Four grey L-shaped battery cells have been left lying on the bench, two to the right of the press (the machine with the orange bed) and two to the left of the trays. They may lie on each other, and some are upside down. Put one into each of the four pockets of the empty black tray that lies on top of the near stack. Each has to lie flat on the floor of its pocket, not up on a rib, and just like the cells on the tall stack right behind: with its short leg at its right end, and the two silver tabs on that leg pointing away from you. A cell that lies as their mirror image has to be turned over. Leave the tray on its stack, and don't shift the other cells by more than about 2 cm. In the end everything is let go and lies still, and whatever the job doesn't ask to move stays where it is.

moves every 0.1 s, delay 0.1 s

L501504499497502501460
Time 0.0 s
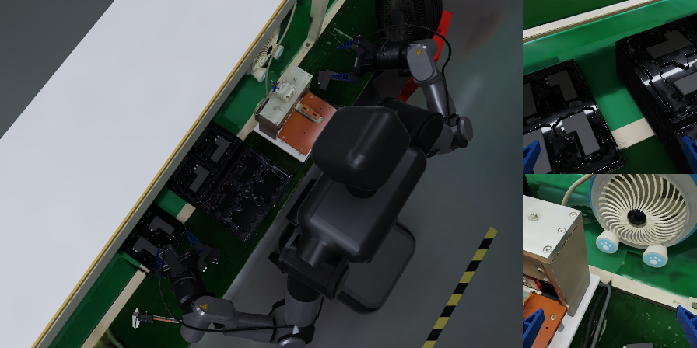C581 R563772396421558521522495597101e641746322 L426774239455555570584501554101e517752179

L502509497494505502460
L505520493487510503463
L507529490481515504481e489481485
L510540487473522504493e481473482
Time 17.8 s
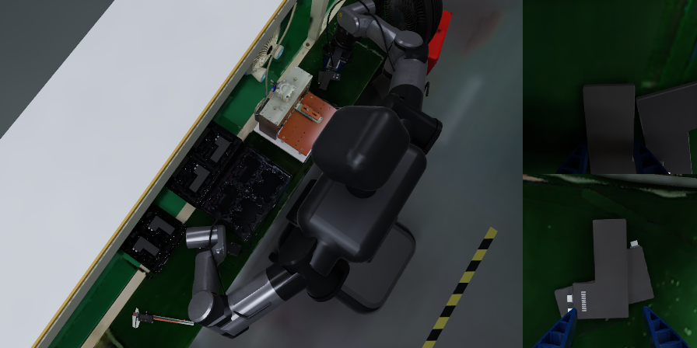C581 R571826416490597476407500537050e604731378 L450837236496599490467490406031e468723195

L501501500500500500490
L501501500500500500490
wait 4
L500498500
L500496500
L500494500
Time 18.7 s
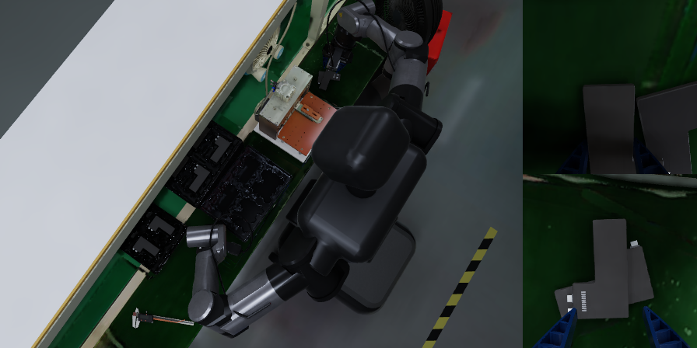C581 R571826416490597476407500537050e604731378 L451836236496599490467489406031e468723195

L498492499
L498495500
L498497501
L498498501
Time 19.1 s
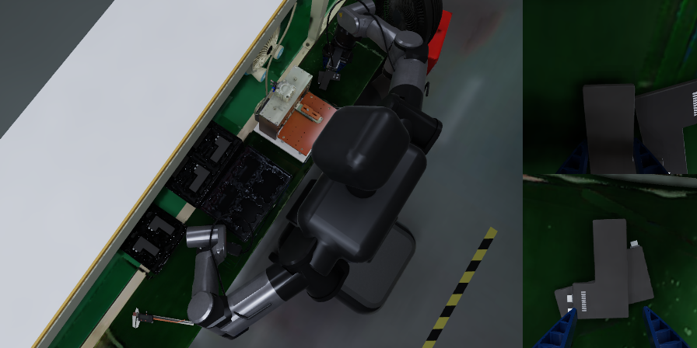C581 R571826416490597476407500537050e604731378 L451835235497599489466489406031e468722195

L498498501
L498498500
L498499500
L498499500
L498499501
L498499501
L498499500
L498499500
L498499501
L498499501
L498490501
L498481501
L494468504501511498490
L492459507502521495490
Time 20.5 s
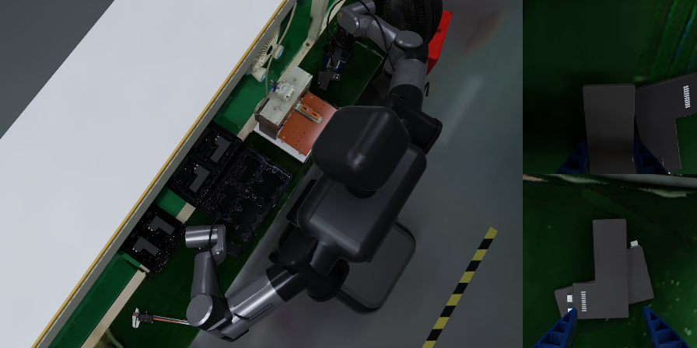C581 R571826416490597476407500537050e604731378 L451830236498599490463489408031e467718194

L489455511503527494490
L490456513503532494490
L496462515504533495490
L503467516504532496490
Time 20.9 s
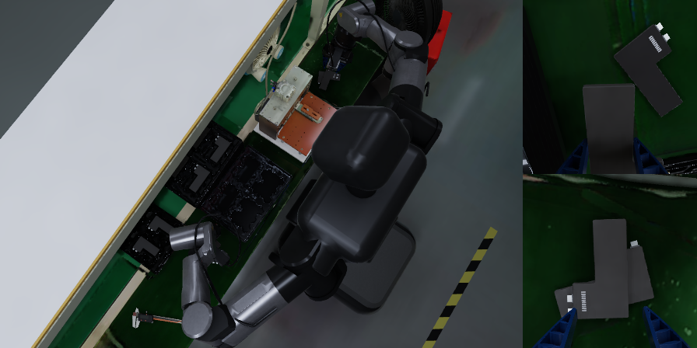C581 R571826416490597476407500537050e604731378 L449813240504600493426498432031e466708192

L513475517504532497490
L519480519504533498490
L530489519504534499490e501503499
L535494521504534501490e500508500
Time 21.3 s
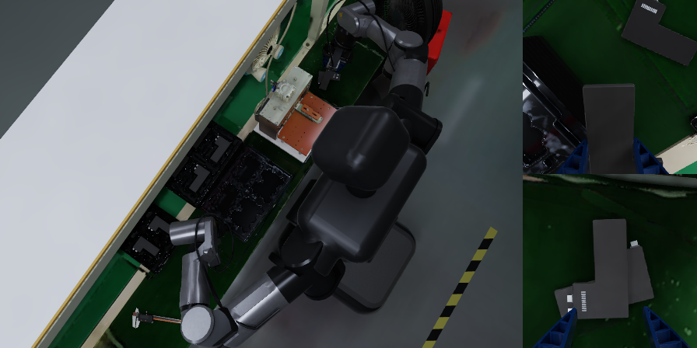C581 R571826416490597476407500537050e604731378 L456804247505600495403504476031e466704192

L542500521504534501490
L543501522504535501490
L541501519502532501490
L538500519502529501490
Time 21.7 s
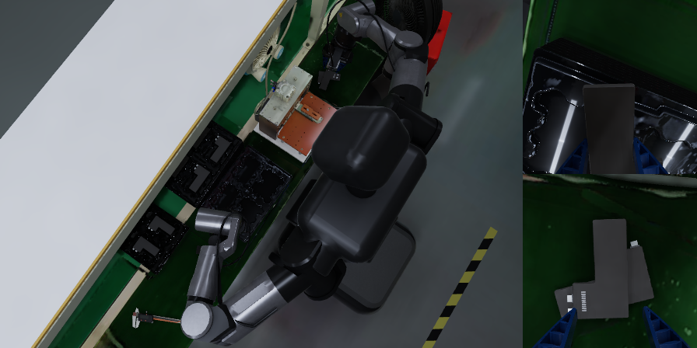C581 R571826416490597476407500537050e604731378 L473804255502600498403502526031e465708194

L530500516502524501490
L524500512501519501490
L515500508501513501490
L510500506501508501490
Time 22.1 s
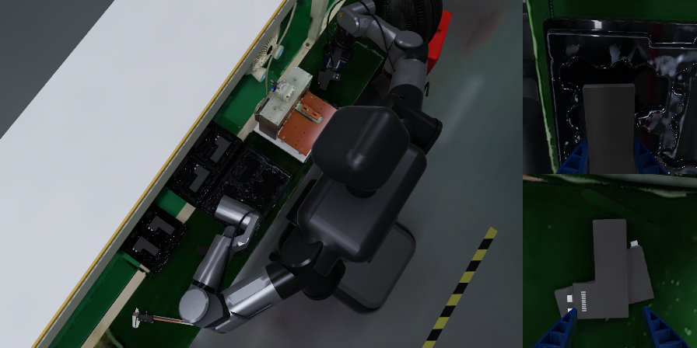C581 R571826416490597476407500537050e604731378 L484804261500600500417500555031e463714200

L503500502500504501490e496495507
L501499502e497493505
L498499500
hold
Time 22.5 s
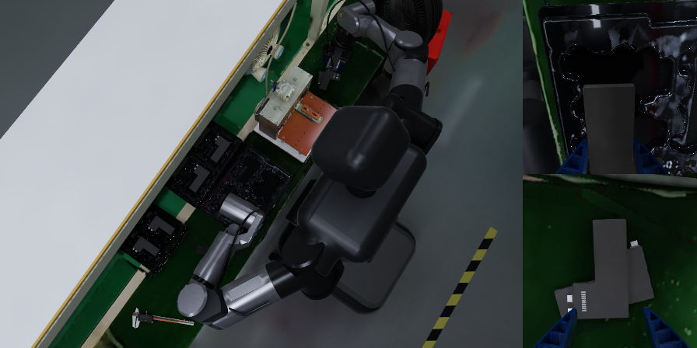C581 R571826416490597476407500537050e604731378 L486804262500600501420499560031e462714202

hold
R499502497 L499505499
R498503494499500500500 L499511498
R496506486498499500500 L500521498500499499490
R492509478497500501500 L501527498
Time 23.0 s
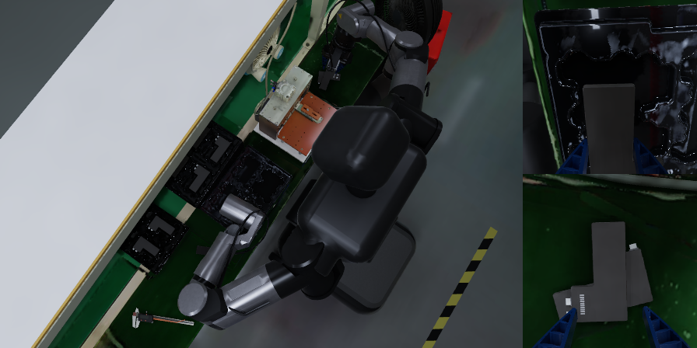C581 R570826415490597476407500537050e605731378 L486807262499600501420499559031e462715202

R490512472496500501500 L501523497
R490514471496499501500e505502497 L502516498
R491514477497499501500e501502499 L501509500e498501504
R497513483498499500500 L501506500e498498505
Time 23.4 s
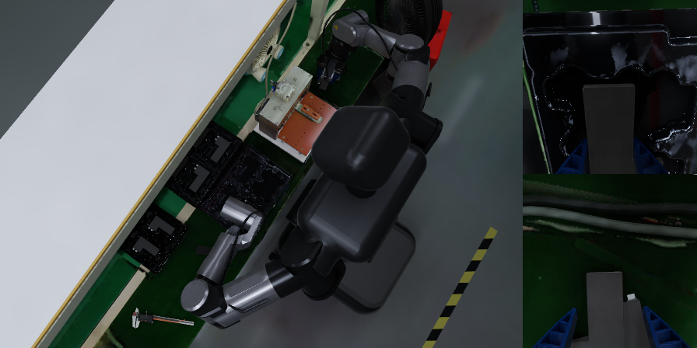C581 R566831405488595471407500537050e607733376 L486815261500600500419500559031e463719203

R497512491 L499502501
R499512494
R500508498 L499500502500499500514
R499505499 L499500502500499500505
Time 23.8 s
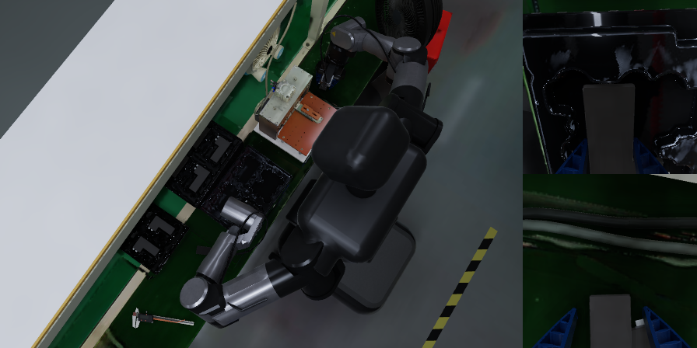C581 R565835402488595470407500536050e606735376 L486817261500600500419500559032e463719203

R500503499500500500470
R500502499499500500470
R500501499499500500483
R500501499500500500490
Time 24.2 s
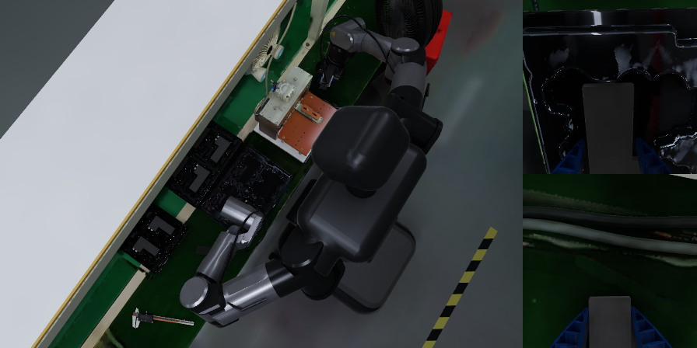C581 R565836402488595470407500536031e605735375 L486817261500600500419500558036e462719204

R500501498500500500490
R500501498500500500490
hold
hold
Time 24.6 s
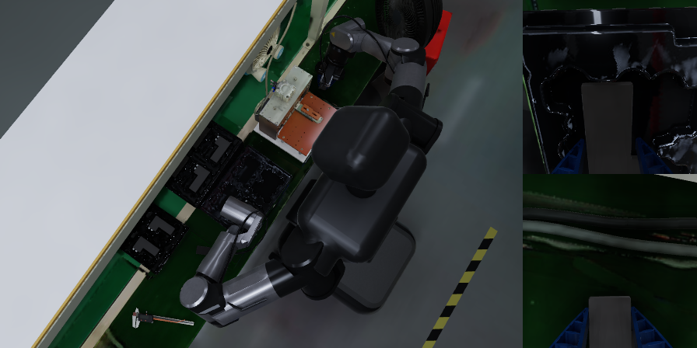C581 R565836402488595470407500536031e605735375 L486817261500600500419500558036e462719204

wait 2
R501493499 L500492500
R501485499 L500484500
R500469495495508503490 L503474513505492496500
R499458489490516506490 L507468525509484492500
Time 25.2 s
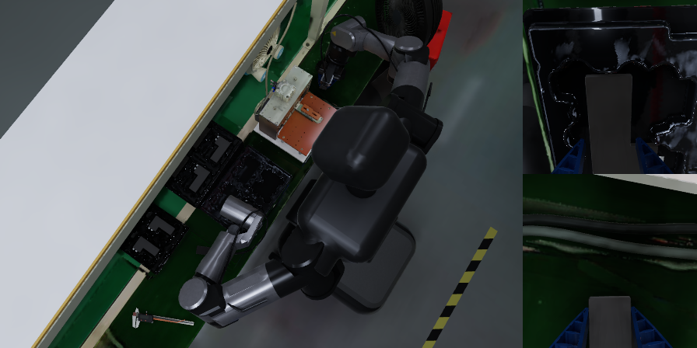C581 R564831400486594468408500539031e609733376 L487812262502600501417501556036e462717203

R501453486486522507490 L508467535511479488500
R501452482482525508490 L510468540512476484500
R502452480481523507490 L509468542511475482514
R502454479481521506490e524474494 L509469541510476481514
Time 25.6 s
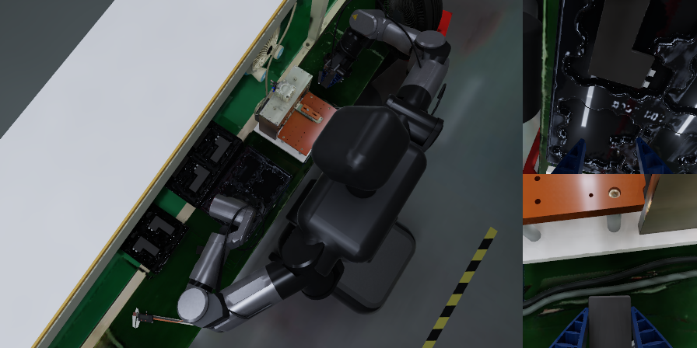C581 R563811393463582456425502567031e620724374 L492798277520596520405514528039e462711201

R498457476482515506490e519476495 L510469541508477480508
R499461474483510506490 L510469539507478478500
R493463471486504508490 L510467535507480477500
R491465469490500509490 L509467529507481477500e505510493
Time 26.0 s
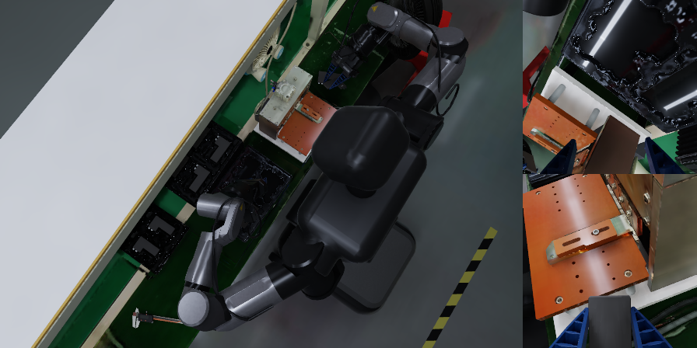C581 R560793382445564446439515578031e628716372 L497785294538583541409542499049e463711200

R487467466494495511490 L508466520507482476500e509509485
R486470463497491513490e507488497 L508465513508484474500
R483472460501486516490e504493498 L503464503508485475500
R483476458504483517490 L502464495508485475500
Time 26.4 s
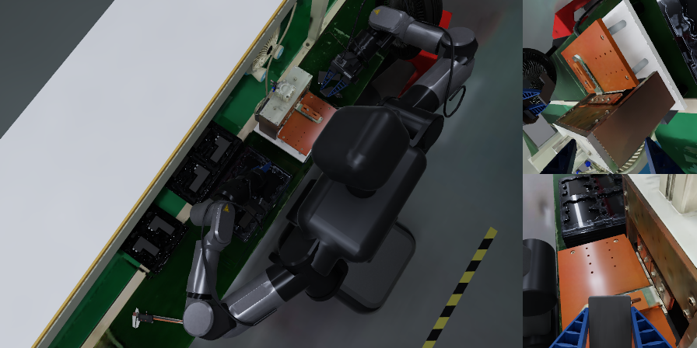C581 R554780368441549436430508571031e632713369 L501769302553560560433573486049e466714194

R479476457506482521490 L501463485509487474500
R478476457507481523490 L501462478510488472500
R476475457507482524490 L499465474509489474500e535505465
R476475457506482525490e492513503 L499468473508491476500e535506469
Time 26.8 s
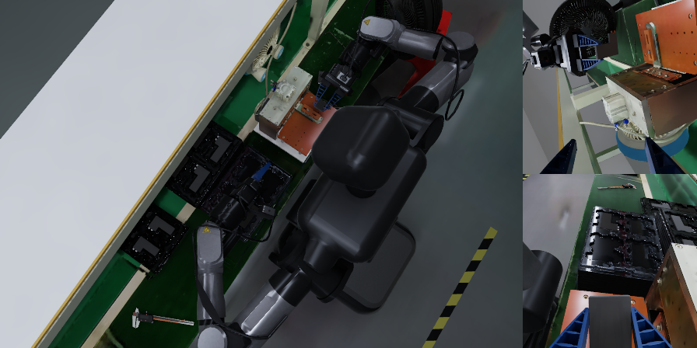C581 R546771350447539425416479549031e633717368 L502752296558527577469595490049e476714180

R477475456506483526490e490515503 L500474477508494480500
R477476456505484526490 L500480482506496484500
R477476456505485527490 L499487488503497490500
R477475457505485528490 L499493493502498494500
